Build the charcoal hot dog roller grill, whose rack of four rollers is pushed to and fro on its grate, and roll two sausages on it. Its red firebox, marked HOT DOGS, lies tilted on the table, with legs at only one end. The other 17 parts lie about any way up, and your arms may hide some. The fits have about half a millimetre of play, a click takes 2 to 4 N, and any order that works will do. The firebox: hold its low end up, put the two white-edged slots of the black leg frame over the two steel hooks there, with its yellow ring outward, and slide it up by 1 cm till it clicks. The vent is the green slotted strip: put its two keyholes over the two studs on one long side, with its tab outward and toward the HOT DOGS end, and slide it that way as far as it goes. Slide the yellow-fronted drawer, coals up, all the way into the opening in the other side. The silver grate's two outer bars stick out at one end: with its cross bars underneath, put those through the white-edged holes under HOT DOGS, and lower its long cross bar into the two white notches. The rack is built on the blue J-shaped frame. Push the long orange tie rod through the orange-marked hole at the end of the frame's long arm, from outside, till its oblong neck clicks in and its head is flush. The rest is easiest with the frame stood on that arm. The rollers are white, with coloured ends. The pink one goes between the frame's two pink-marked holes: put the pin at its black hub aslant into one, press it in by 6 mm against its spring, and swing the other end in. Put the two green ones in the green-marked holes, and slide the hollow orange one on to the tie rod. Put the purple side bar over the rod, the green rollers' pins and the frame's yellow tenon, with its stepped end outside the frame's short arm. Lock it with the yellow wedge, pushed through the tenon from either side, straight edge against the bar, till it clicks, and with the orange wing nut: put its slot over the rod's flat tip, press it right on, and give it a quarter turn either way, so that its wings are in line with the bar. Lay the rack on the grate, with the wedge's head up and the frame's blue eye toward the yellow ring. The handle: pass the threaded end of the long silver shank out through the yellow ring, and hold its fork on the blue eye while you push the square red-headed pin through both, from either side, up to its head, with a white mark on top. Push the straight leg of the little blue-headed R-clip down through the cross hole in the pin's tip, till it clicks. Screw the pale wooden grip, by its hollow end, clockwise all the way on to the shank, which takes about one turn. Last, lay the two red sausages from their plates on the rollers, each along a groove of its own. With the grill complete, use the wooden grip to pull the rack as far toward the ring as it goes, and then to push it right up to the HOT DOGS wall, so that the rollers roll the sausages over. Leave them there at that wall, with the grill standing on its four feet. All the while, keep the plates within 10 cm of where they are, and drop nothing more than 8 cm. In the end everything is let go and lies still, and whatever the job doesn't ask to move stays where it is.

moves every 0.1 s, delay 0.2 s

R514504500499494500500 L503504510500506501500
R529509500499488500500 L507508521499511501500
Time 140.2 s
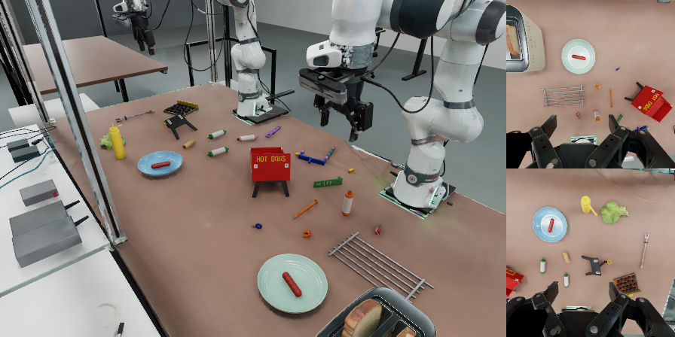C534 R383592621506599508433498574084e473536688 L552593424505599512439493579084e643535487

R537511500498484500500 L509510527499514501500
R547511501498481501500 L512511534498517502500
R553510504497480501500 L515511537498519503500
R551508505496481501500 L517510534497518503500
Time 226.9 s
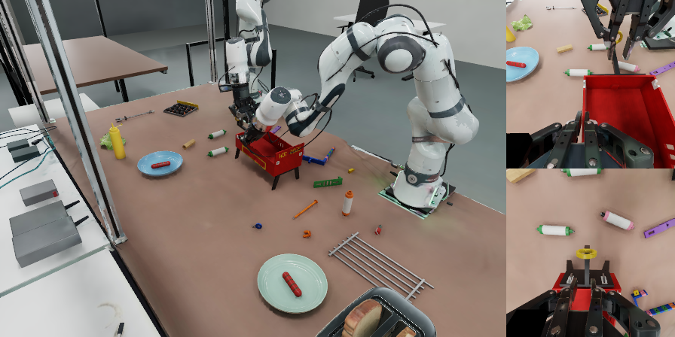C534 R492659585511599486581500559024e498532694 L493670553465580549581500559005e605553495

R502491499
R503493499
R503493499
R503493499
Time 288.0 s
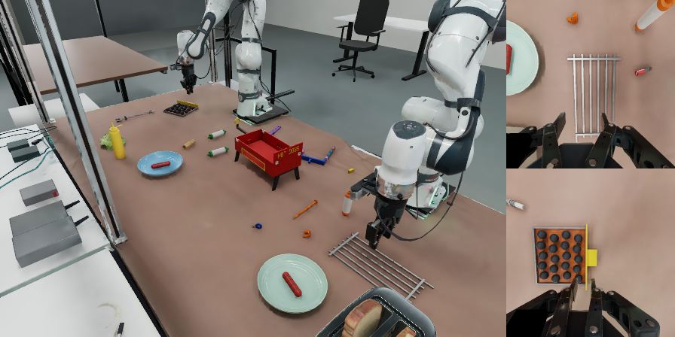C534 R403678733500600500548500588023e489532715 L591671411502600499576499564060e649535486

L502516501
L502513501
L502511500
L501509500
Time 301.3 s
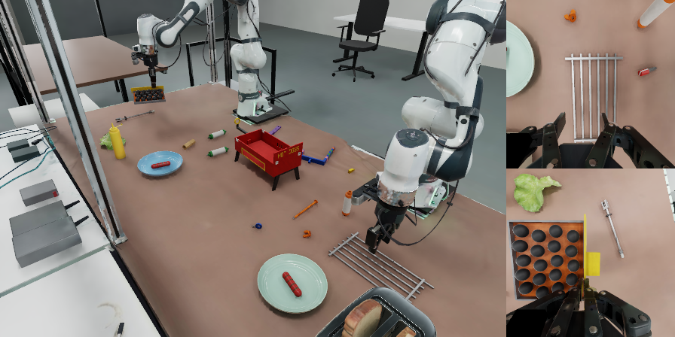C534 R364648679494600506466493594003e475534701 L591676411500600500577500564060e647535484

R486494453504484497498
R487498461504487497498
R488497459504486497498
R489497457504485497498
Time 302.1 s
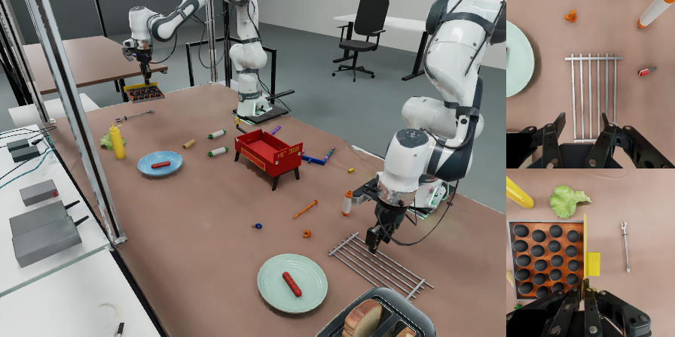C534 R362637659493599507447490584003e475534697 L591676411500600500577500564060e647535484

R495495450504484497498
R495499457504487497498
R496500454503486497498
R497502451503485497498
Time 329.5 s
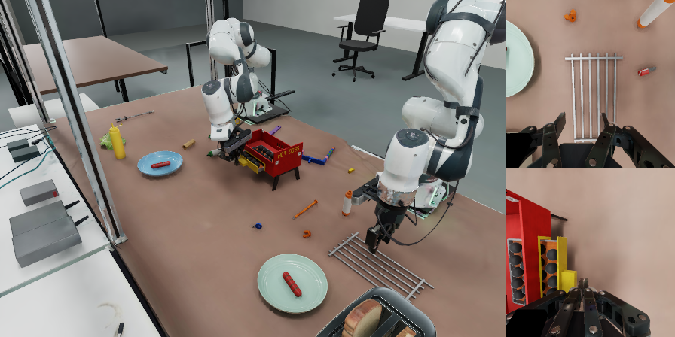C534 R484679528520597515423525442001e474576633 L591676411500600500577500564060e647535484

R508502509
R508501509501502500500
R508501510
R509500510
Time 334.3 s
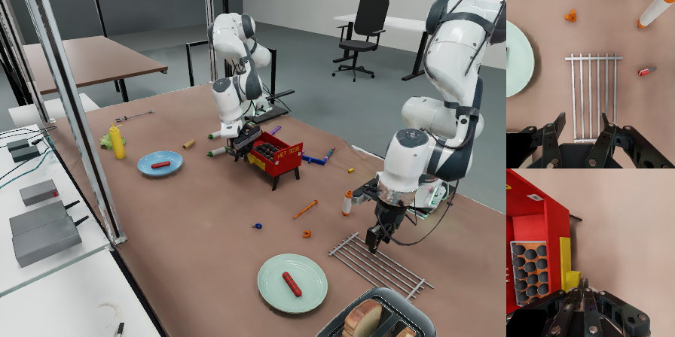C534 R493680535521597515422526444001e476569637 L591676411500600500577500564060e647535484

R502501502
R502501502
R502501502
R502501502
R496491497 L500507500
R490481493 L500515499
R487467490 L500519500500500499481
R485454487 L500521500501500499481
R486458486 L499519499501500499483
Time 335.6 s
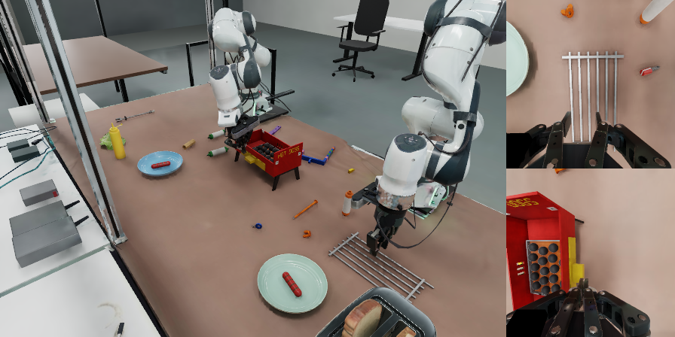C534 R491667534520597516422526443001e477566639 L592680411500600499577501564041e645536482

R493471492 L497510499
R493475493 L497509499
R493477494 L497508499
R493482493 L497508499
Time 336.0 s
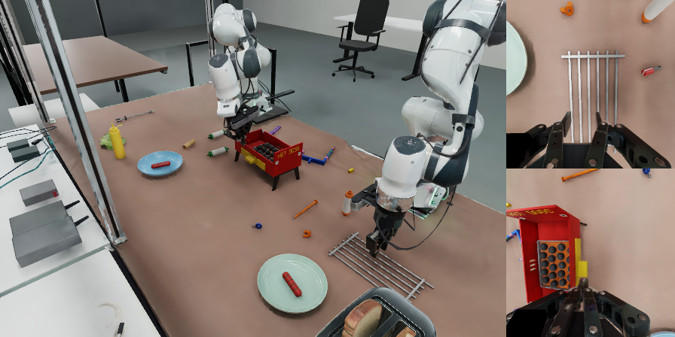C534 R491657533520597516422525443001e477564640 L592682411500600499577500564041e644536481

R493491494 L497508498
R494498494 L497506498
R494501494 L497503497
R494504494 L497500497
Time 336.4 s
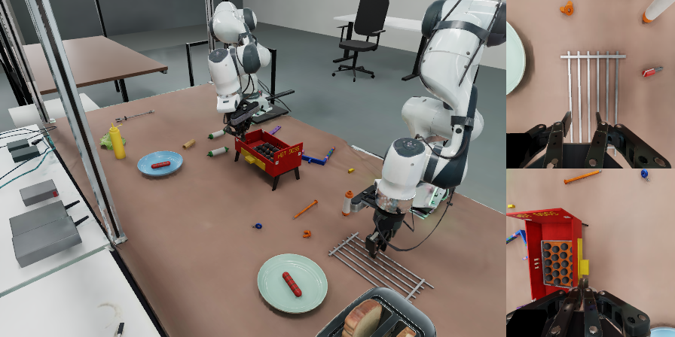C534 R491654533520597516422525443001e477563641 L592683412500600500577500564041e643537481

R494507494 L497499497
R494509494 L497498497
R494509493 L497498497
R493507491 L497498497
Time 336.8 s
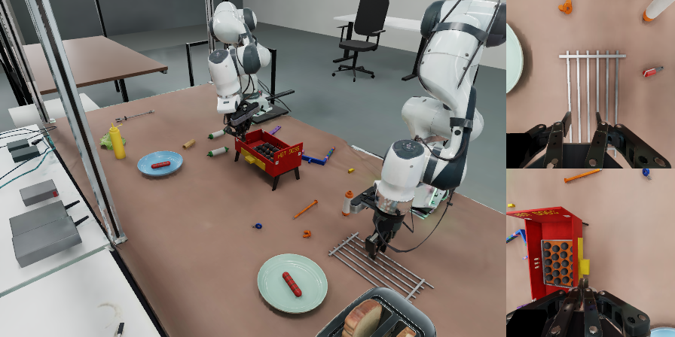C534 R491655534520597516422526443001e477563641 L592684412500600500577500564041e642537480

R493505489 L497498497
R493503488 L497498497
R493503488 L497498497
R493503488 L498499497
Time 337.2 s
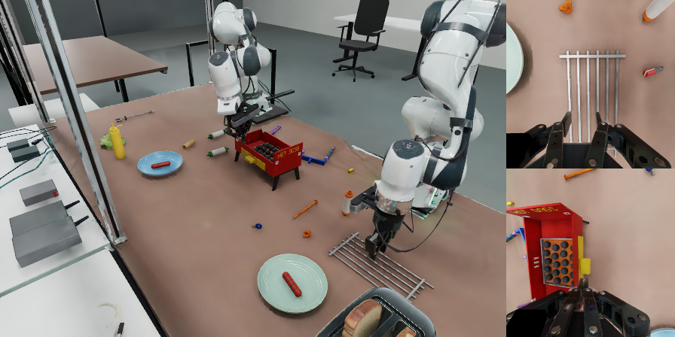C534 R491656535520596517422526443001e477563641 L592684412500600500577500564041e642537480

R493503488
R493503488
R493503488
R494502489
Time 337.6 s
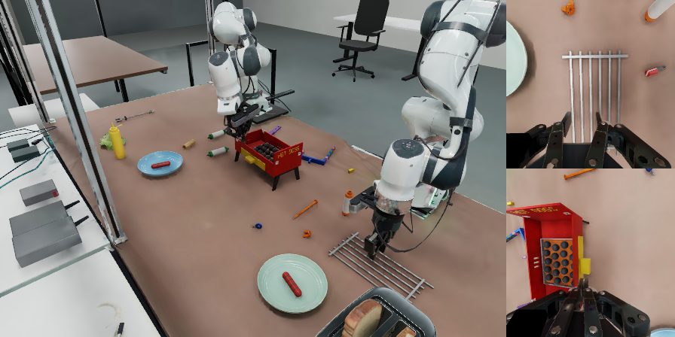C534 R491656535520596517422526444001e477563641 L591683411500600499577501564041e642537480

R496501491
R499500492
R500499493
R501498494
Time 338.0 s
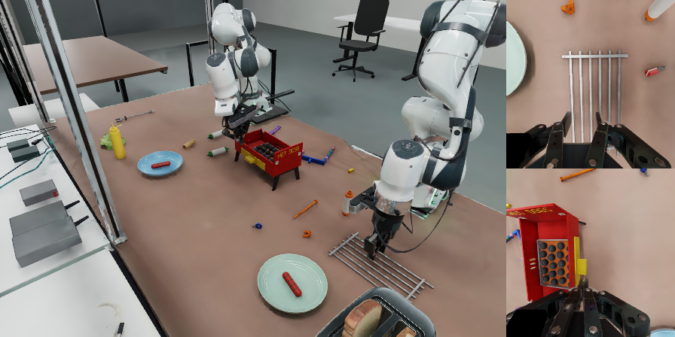C534 R489657533521597516421526444001e476564641 L591684411500600500577500564041e642537480

R501498494
R501498495
R501498495
R501498495
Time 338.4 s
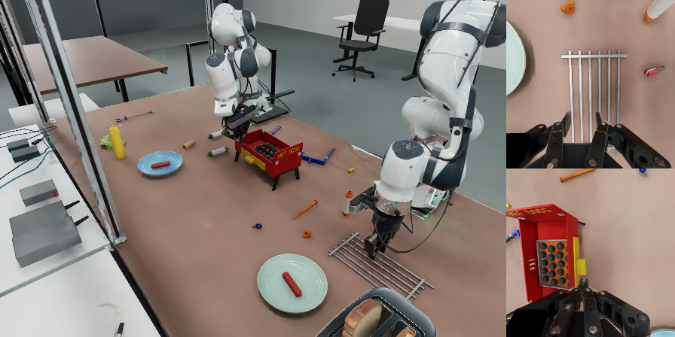C534 R489657533521597516421526444001e476564640 L591684411500600500577500564041e642537480

R501498495
R501498495
R501499496
R502500497
hold
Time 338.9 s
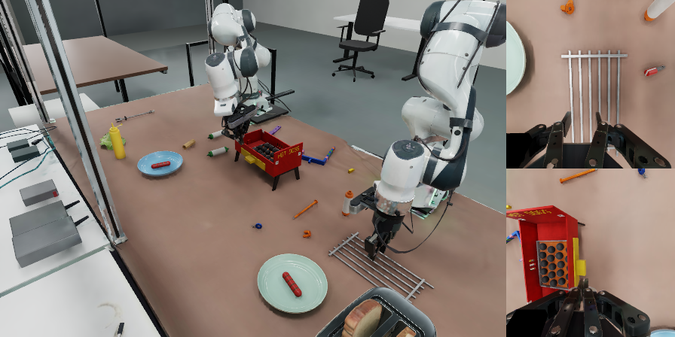C534 R489657532521597515421526444001e476564640 L591684411500600500577500564041e642537480

hold
hold
hold
hold
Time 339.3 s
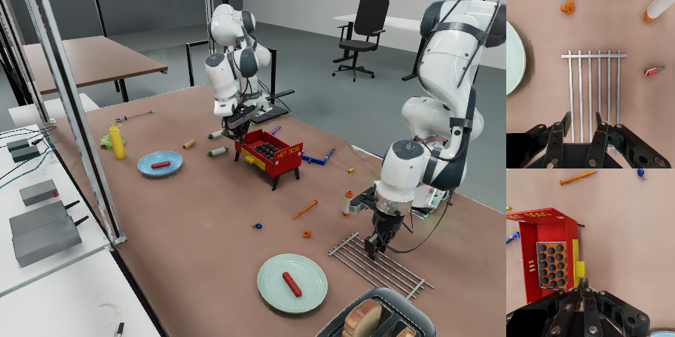C534 R489657532521597515421526444001e476565640 L591684411500600500577500564041e642537480

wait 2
L500509501
L500518501
L500525500
L499529499
L500527498
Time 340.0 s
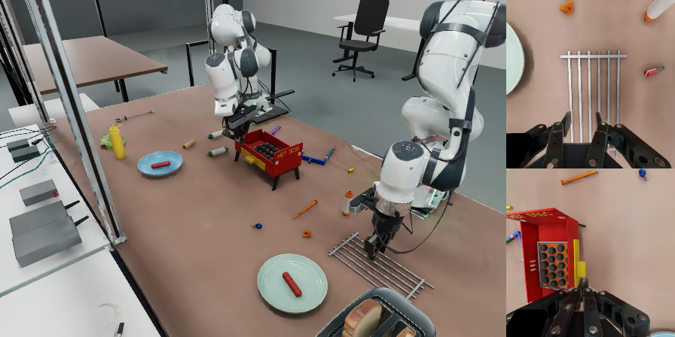C534 R489657532521596515422526444001e476565640 L591685411500600501577499564041e641538479

L499523497
L499518497
L498514496
L498512496
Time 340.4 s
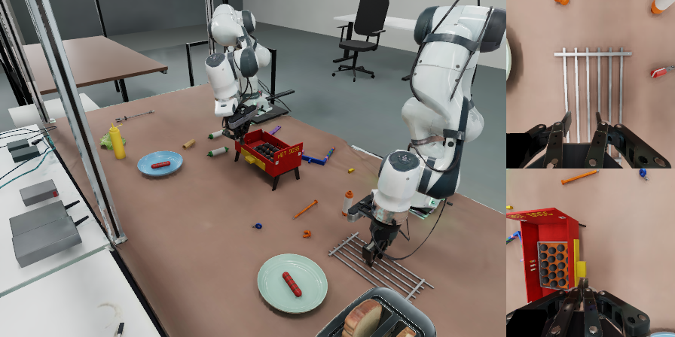C534 R489657532522596515422526444001e476565640 L592692412501600501577498564041e636540475

L498511496
L498512496
L498509496
L499508496
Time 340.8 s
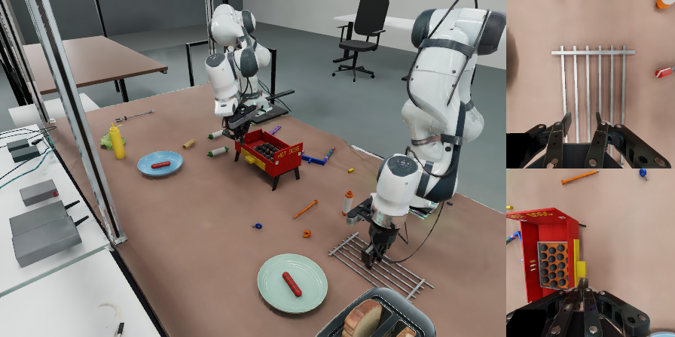C534 R489657532522596515422526444001e476565640 L592696412501600501577498564041e634541473

L499506496
L499505496
L498504496
L498503496
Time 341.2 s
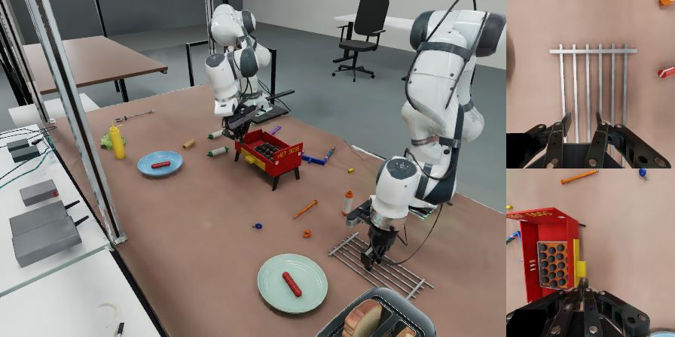C534 R489657532521596515422526444001e476565640 L592697412501600501577498564041e633542472

L498503496
L498502496
L499502496
L499503497
L499503497
L499503497
L499503497
L499503497
L499502498
L500502499
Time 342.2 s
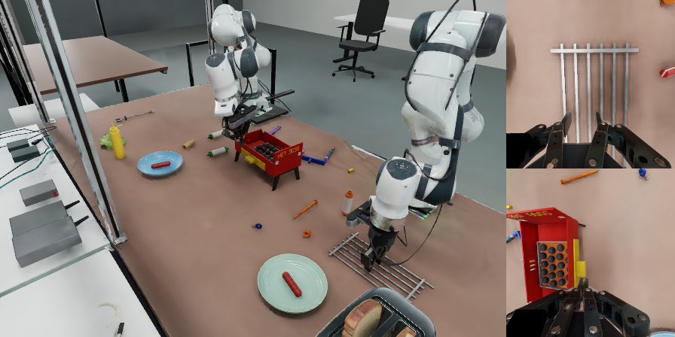C534 R489657532521597515422526444001e476565640 L591698411501600501577499564041e633542472

hold
hold
hold
L500501500
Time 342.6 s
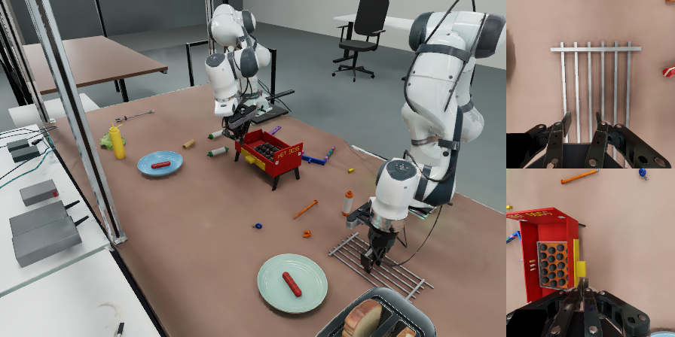C534 R489657532521597515422526444001e476565640 L591698411500600500577500564041e632543471

L500503500
L500503500
L500503500
L500502500
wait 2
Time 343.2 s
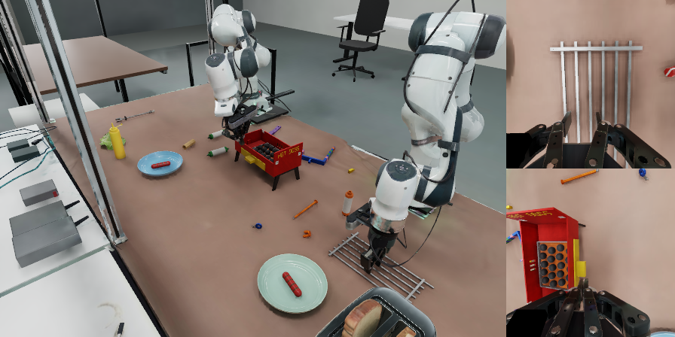C534 R489657532521597515422526444001e476565640 L591699411500600500577500564041e632543471

hold
L500502500
L500503500
L500503500
L500503500
hold
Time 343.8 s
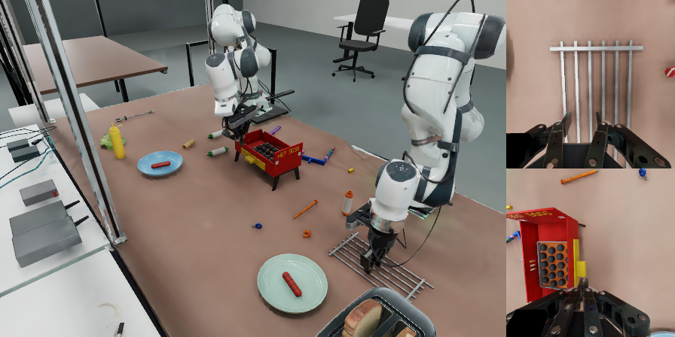C534 R489657532521596515422526444001e476565640 L591699411500600500577500564041e631543471

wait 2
L500502499
L500503499
L500503499
L500503500
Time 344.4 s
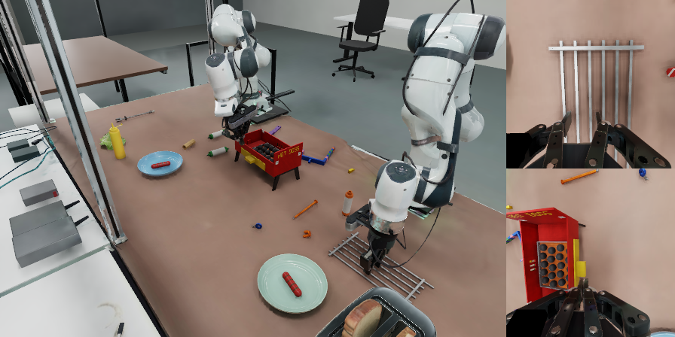C534 R489657532521596515422526444001e476565640 L591700411500600500577500564041e631544470

hold
hold
hold
hold
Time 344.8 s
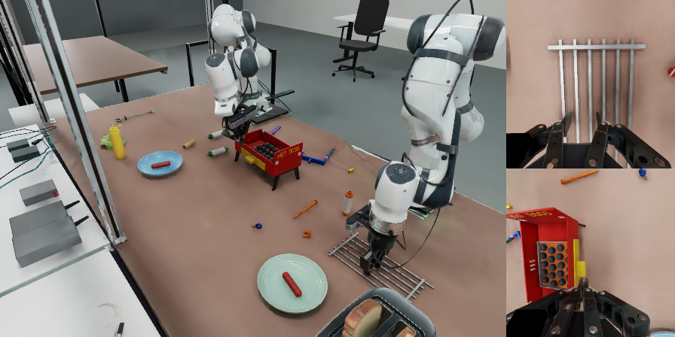C534 R489657532521596515422526444001e476565640 L591701411500600500577500564041e630544470

hold
L500501500
L500502500
L500502500
L500502500
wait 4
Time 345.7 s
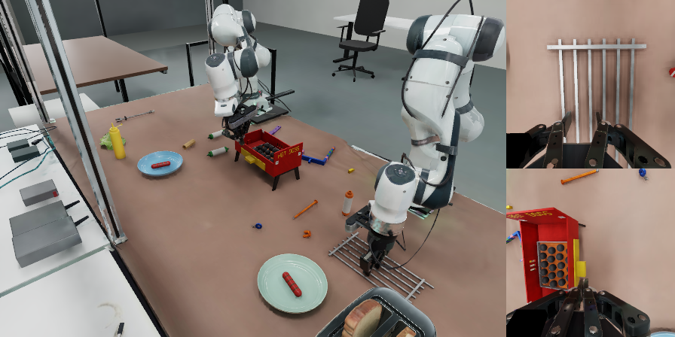C534 R489657532521596515422526444001e476565640 L591701411500600500577500564041e630544470

L500500500500500500460
L500500500500500500460
L500500500500500500461
L500500500500500500471
L500500500500500500471
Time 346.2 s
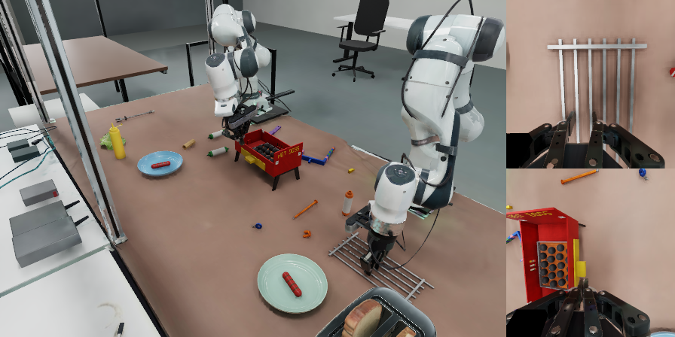C534 R489657532521596515422526444001e476565640 L591702411500600500577500564029e630544469

L500500500500500500471
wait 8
R502498505503507498500
R505496509506514496500
R507494513508521496540
R508493515510525496540
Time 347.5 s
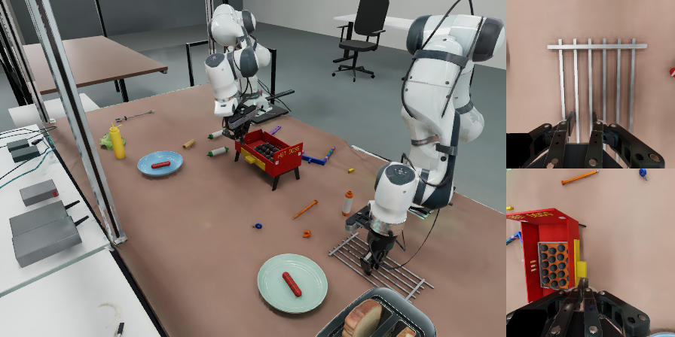C534 R490657532523596516421528446001e476565640 L591702411500600500577500564029e630544469

R508491517511526496539
R509491519511527496527
R509491520512527496516
R508491522513527496500
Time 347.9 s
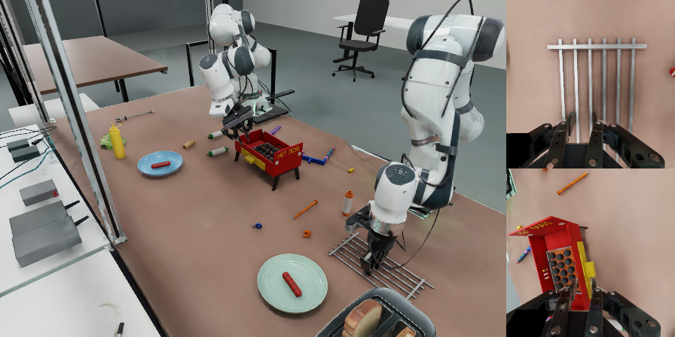C534 R492655534532593518413537467031e475565640 L591702411500600500577500564029e630544469

R508491522513526496500
R508491521514526497500
R509490521514526497500
R510490520515526496500
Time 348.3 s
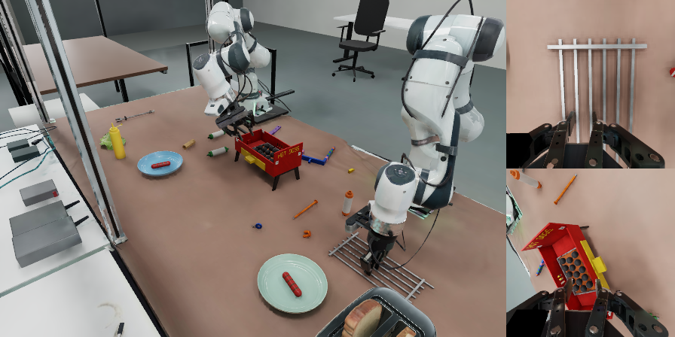C534 R495653538542589518411544493041e474563642 L591702411500600500577500564029e630544469

R509489520515525496500
R508489520516525496500
R508488519516525496500
R508488518516525496500
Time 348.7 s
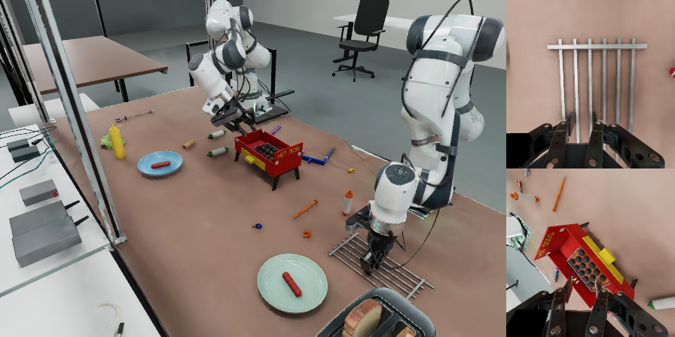C534 R498649541552584518415548520041e473560645 L591702411500600500577500564029e630544469

R508487517517524496500
R508487517517524496500
R508486516518523495500
R508486516518523495500
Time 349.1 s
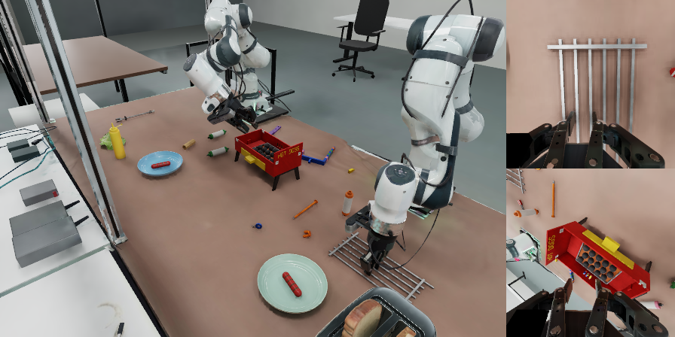C534 R501645543561578516426549546041e473558647 L591702411500600500577500564029e630544469

R507486516518523495500
R507486515519523495500
R507485515519523495500
R506485514520522494500
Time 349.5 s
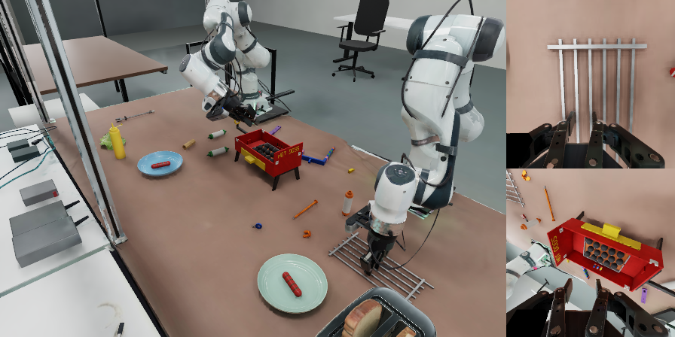C534 R503641545569571514441544568041e472556649 L591702411500600500577500564029e630544469

R506484514520522494500
R505484513520521494500
R505484512521521493500
R505483512521521493500
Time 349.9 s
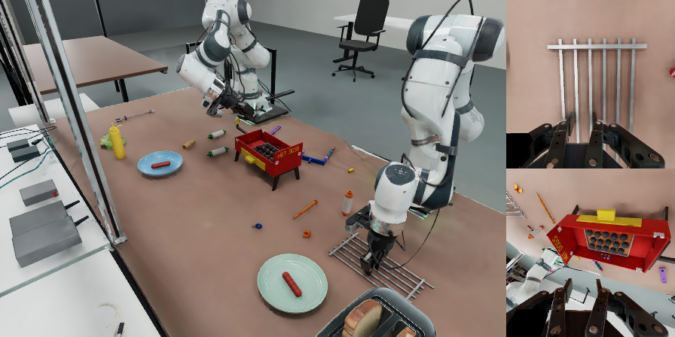C534 R505636546577563510461535585041e472554652 L591702411500600500577500564029e630544469

R505485511521520493500
R504487511521520492500
R503491510522519492500
R502495510522519491500
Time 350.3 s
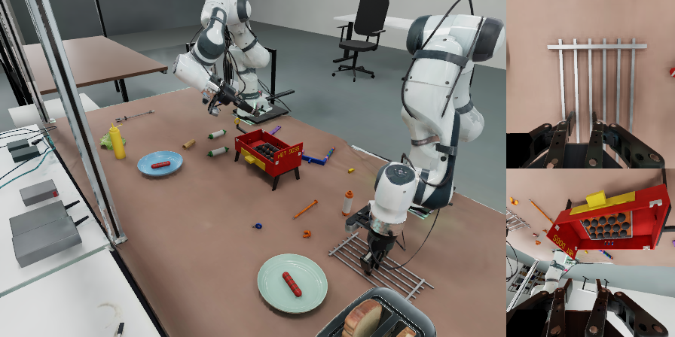C534 R506630546584555504481522596041e471552654 L591702411500600500577500564029e630544469

R501499509522519491500
R501502508522519491500
R500503507523518491500
R500504505523518491500
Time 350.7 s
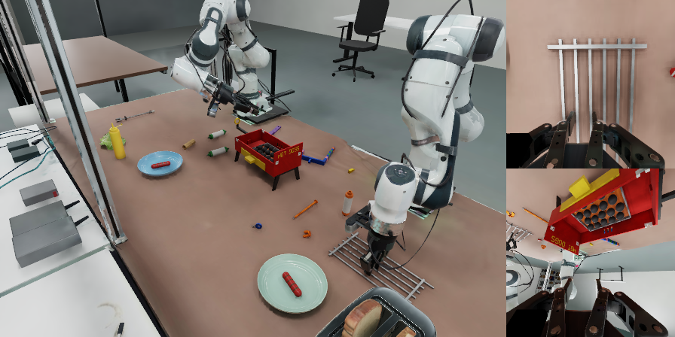C534 R506628546589546498500505600041e471551656 L591702411500600500577500564029e630544469

R499504504523518490500
R498504503523518490500
R497505503523518490500
R496506502523518490500
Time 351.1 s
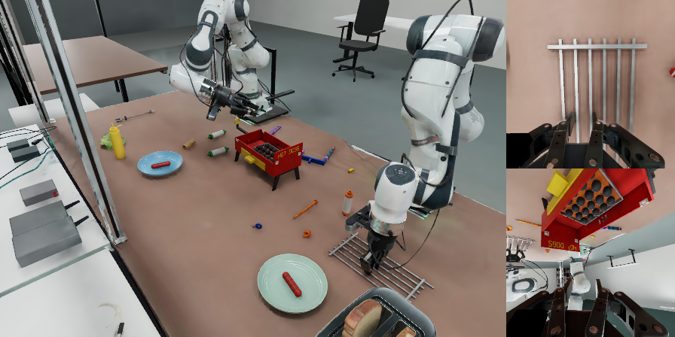C534 R506628546593536491515484598041e469551657 L591702411500600500577500564029e630544469

R496506502523517490500
R495506502523517490500
R494506502524517489500
R493506502524517489500
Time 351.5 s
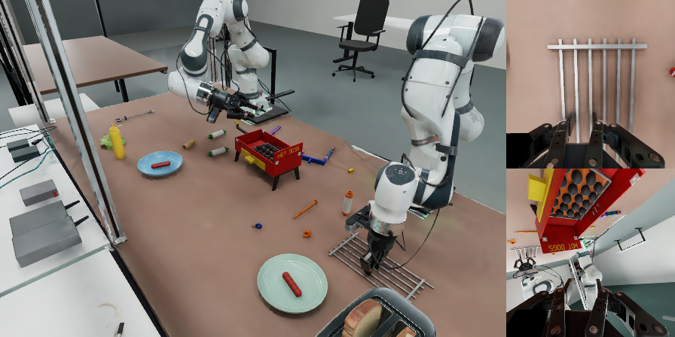C534 R504628545595527482527464589041e468551658 L591702411500600500577500564029e630544469

R492506502524516489500
R492506503523516488500
R491506503523515488500
R491507503524515487500
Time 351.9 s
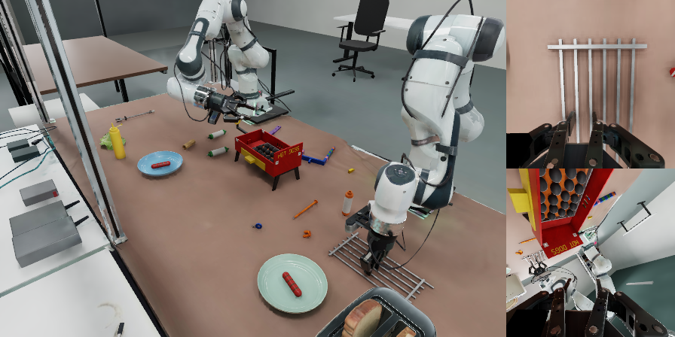C534 R501629543594519472534444575041e467551658 L591702411500600500577500564029e630544469

R490508503524515487500
R490508503524515486500
R489508504523514486500
R488508505523514485500
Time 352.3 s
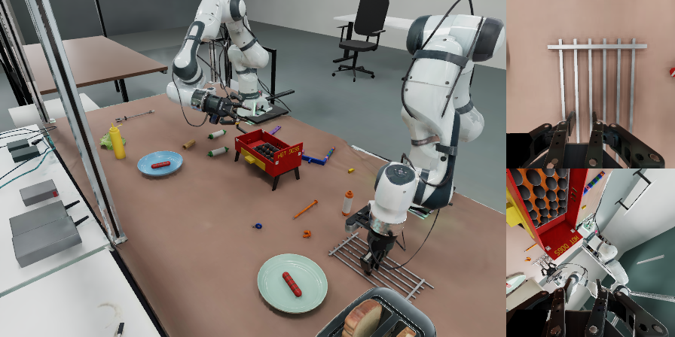C534 R497629541592512462534426558041e466550659 L591702411500600500577500564029e630544469

R487509505523513485500
R487509505523513484500
R486510505523513484500
R486510505523513483500
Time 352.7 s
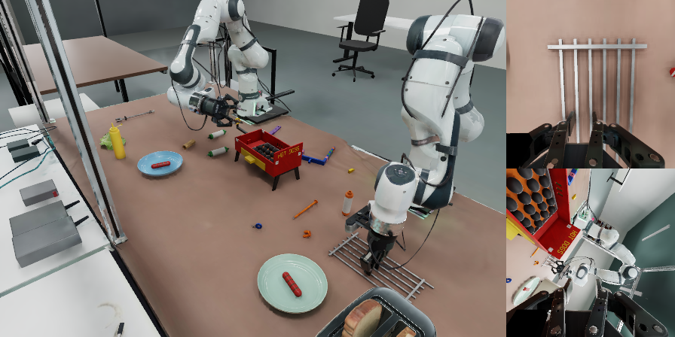C534 R491631540587506451528412539041e464550660 L591702411500600500577500564029e630544469

R486510506522512484500
R487510507521512484500
R489510508519510485500
R490509508518509486500
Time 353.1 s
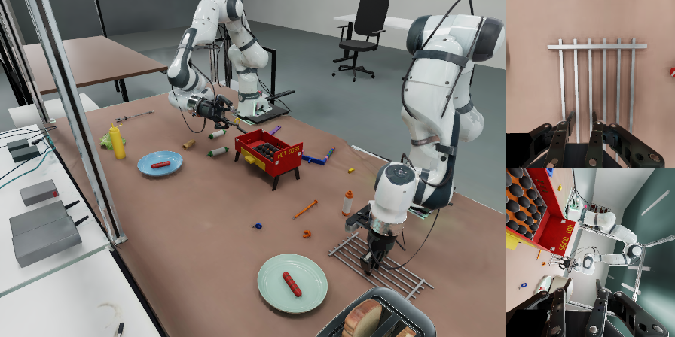C534 R485633539581501441516403520041e463550661 L591702411500600500577500564029e630544469

R494508509515507488500
R496507508513506490500
R500505508510504494500 L499488500
R504504508509502496500 L498477500501499500490
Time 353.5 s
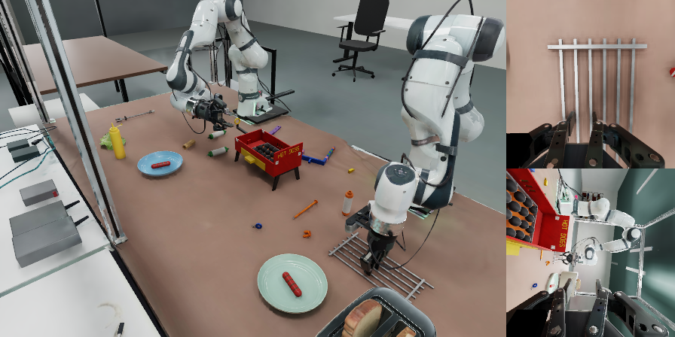C534 R480634539575498434504400508041e462550662 L591702411500600500577500564029e630544469

R506503507507501498500 L493465502502495500490
R506502507507500498500 L488455506503491501490
R507502507506500498500 L481449511505486502490
R507503507506500499500 L475447516506483502490
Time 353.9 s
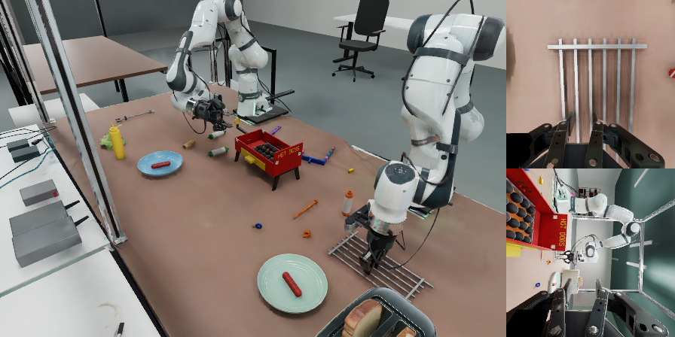C534 R479635540573497432501400505041e462550662 L590699410500600501576499565029e631544471

R507503507506500499500 L478456518506485502490
R507503507506500499500 L474459521507484502490
R507503507506500499500 L473461524508483502490
R507503507506500499500 L472462525509483502490
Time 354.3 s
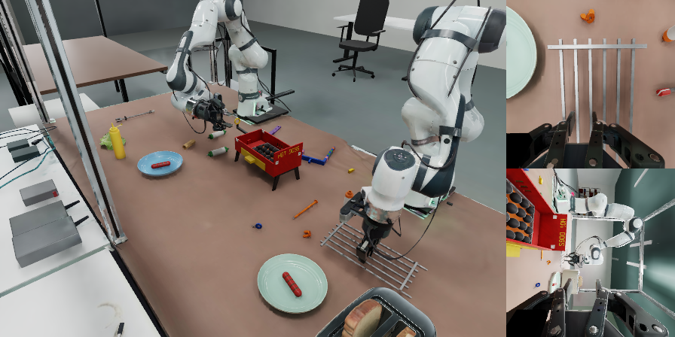C534 R479635540573497432501400505041e462550662 L583687412498600506567497575029e636540476

R507504507506500499500 L470459527509484503490
R507503506505500499500 L470457528510484503490
R506501504503499499500 L470456530510484503490
R505500502 L479465524507488502490
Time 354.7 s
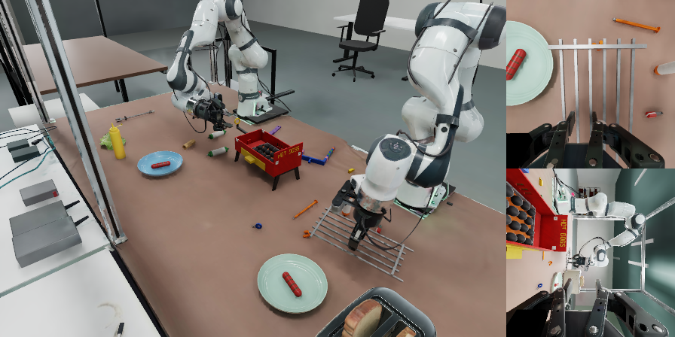C534 R479635540573499431500400502041e463549663 L575679418494599513555492583029e638538479

R505501501 L480465525507489502490
R505501501 L480464527509489502490
R505501501 L477459531510488502490
R505501501 L482465525508491501490
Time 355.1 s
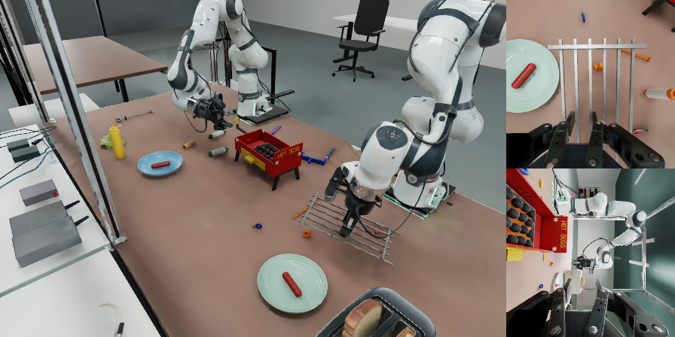C534 R480635541573499431500400501041e463549663 L568671423490598520546487588029e641537482

R505501501 L482463526508491501490
R504501501 L481462529509491501490
R502501501 L479458533510489501490
L484465527508492501490
